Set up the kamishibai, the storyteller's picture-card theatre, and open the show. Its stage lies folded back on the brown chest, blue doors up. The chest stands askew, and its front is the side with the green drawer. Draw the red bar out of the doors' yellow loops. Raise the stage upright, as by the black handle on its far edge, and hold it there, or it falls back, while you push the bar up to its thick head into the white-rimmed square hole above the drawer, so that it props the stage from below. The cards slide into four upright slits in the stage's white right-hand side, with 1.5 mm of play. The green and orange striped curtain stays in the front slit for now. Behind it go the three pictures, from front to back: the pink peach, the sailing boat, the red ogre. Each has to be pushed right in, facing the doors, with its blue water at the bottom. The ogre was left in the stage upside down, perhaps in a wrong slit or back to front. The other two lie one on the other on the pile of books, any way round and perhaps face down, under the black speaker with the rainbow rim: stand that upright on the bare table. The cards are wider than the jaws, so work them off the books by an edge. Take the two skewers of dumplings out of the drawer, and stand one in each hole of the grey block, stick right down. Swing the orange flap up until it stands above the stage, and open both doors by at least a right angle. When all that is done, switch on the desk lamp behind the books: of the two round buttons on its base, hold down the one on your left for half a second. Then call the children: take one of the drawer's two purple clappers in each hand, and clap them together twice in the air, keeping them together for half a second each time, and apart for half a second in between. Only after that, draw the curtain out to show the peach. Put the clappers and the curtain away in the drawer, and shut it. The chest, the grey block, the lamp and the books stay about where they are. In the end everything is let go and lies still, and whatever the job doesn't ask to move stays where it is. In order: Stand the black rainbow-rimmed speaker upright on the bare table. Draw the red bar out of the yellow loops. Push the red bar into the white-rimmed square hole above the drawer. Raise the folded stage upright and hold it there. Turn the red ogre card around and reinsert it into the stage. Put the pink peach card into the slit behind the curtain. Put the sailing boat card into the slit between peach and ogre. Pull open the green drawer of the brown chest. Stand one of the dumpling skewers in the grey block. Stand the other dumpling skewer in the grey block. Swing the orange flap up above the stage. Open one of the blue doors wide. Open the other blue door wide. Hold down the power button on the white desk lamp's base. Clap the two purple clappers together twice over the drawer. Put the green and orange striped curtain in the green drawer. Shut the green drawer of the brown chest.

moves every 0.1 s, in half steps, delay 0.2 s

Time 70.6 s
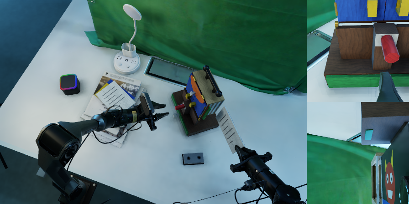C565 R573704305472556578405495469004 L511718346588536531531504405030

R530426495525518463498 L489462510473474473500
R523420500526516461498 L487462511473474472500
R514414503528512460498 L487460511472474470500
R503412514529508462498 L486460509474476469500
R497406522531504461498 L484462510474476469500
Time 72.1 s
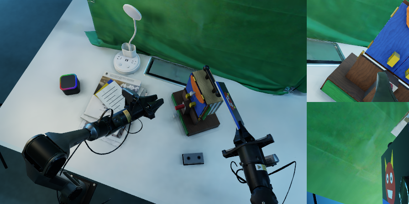C565 R564667316496524597423561481004 L503702351581516557556449435036

R447476566514496467498 L479480507483484476500
R445478566516498467498 L477480508485484476500
R446480562516500469498 L477480508485486476500
R443478561519500470498 L477480506485486476500
R440476558520502472498 L477480506485484476500
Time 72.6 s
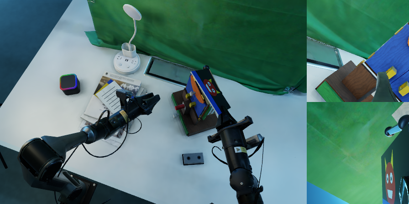C565 R551666328493519598438576481004 L499698353576512564555435448036

R437474557520500474498 L475480507485484476500
R434476553520502474498 L475482507487484477500
R432478552521502475498 L475484507487484477500
R429480551521502475498 L475484507487484477500
R431488550520504478498 L472484506485484476500
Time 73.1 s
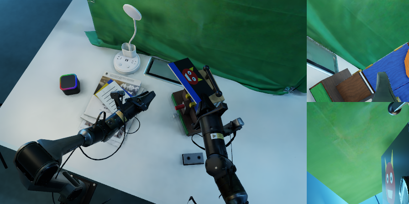C565 R536665339493512599453587486004 L495695354571509570549422461036

R430494549519504481498 L470486506485484476500
R430500547519504481498 L470488506487486475500
R433510545517504481498 L470490505487486475500
R437516544515504482498 L470488505487484475500
R438520541515506484498 L468488505487484475500
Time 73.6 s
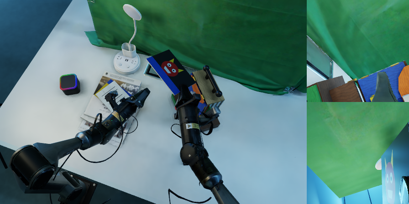C565 R521669348493506600466594492004 L490693355564507576540412474036

R441528538515506484498 L468490505487484477500
R443534536514506484498 L468492505487484477500
R446536534514506484498 L468492505487484477500
R464516524513504489498 L475494502492490484500
R471514519511504490498 L477496502495490485500
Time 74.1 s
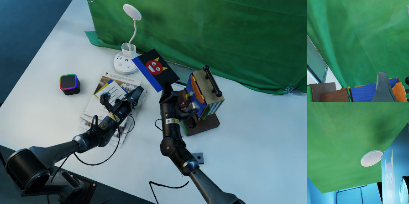C565 R508679356494503600476597495004 L484692356557505582528405487036

R474512516512504491498 L479496501495490485500
R474514516512506491498 L478496504495490485500
R475512513512504491498 L482496502495492487500
R478506510512504493498 L484496502496492489500
R484498508511504496498 L485496501497494491500
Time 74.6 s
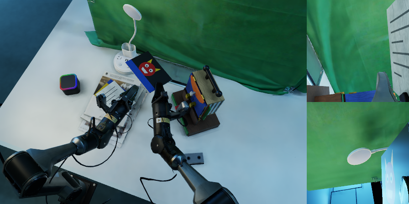C565 R502688360495503600483598497004 L480691356552505585520402494036

R488492507511504496498 L487496500497494492500
R488490507511502496498 L490498502498496494500
R489492504511502496498 L490498502498496494500
R489494504511502496498 L490500502498496494500
R487494505509504497498 L487500500498494494500
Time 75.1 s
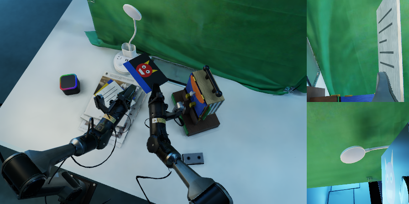C565 R499692362496502600485599498004 L478691356549504587515401497036

R489488504510504498498 L490502502499496496500
R492482501510502498498 L492500501
R498480501509504501498 L494498502
R500480500509504501498 L496498501
R500480500509504501498 L496498501
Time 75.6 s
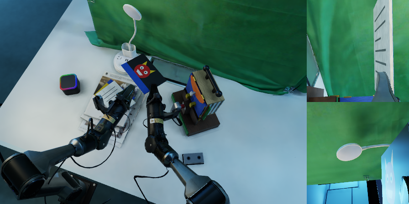C565 R497694362495501600488599498004 L477691356548505588512401499036

R500482500509504501498 L496498501
R500484500506502500498 L496498501
R500490500 L496498501
R500496500
hold
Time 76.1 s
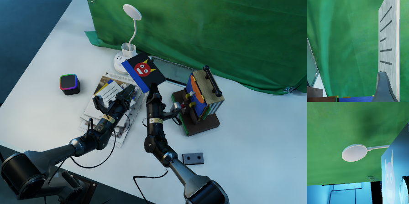C565 R498692362497498600487599501004 L477691356548504588512401498036

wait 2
L503500509
L510498516
L521496529
L529496539
L527498535
L526502531499502503500
L524504525
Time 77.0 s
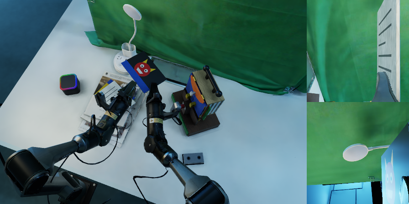C565 R498692362497498600487599502004 L479690360547503588511401497036

L523506523
L522508520
L519508519
L518508515498502505500
L518506515
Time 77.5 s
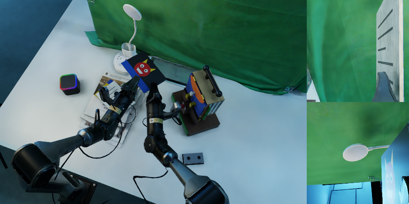C565 R498692362497498600488599502004 L482689365547503588511401497036

L518506515
L513508512
L510508509
L506510506
L506510504
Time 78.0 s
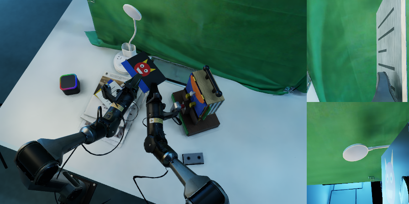C565 R498692362497498600488599502004 L484689367547503588512401497036

L506510504499502503465
L508510504499502503465
L508506504498502501479
L505498502
L503498501
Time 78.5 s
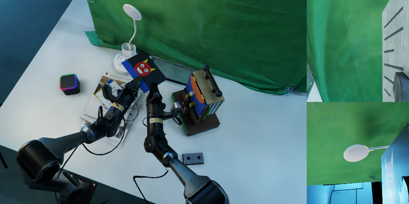C565 R498692363497497600487599502004 L484690368547504588513401498004

R497502499
R495502498
R496502499
R496502499
R496502499
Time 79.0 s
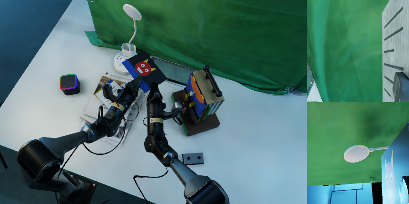C565 R498691363497497600487599502004 L484690368547504588513401498004

R496502499
R497502499
R497502499
R497502499
R496502499
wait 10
R498502494500500500534
R498502488501500502534
R504502469500500500523 L502500499
R520504455 L504502499499502503497
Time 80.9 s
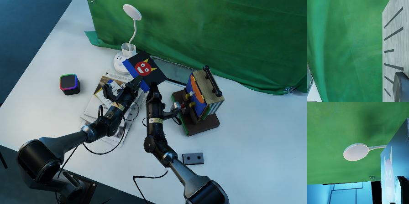C565 R496692362496497600488599502023 L484690368547504588513401498004

R538490441504506494500 L511504496494504502497
R547472436509506488500 L518506491490508502497
R561454440513504476500 L527504486486512503497
R569444443515502465500 L534502481484516502497
R555454465513502472500 L526496484490512502497
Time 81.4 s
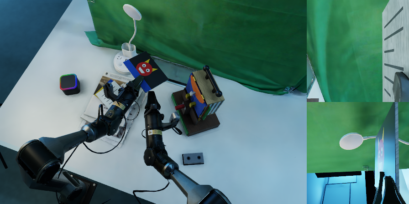C565 R496692350492499600493600500036 L486691368549508587513401502004

R560458466514502469500 L525494480490512502497
R569458460514502463500 L527494480488512502497
R561466469513504470500 L521492482490510502497
R561466463514504467500 L522492479488512502497
R564468454512502464500 L523494477488512502497
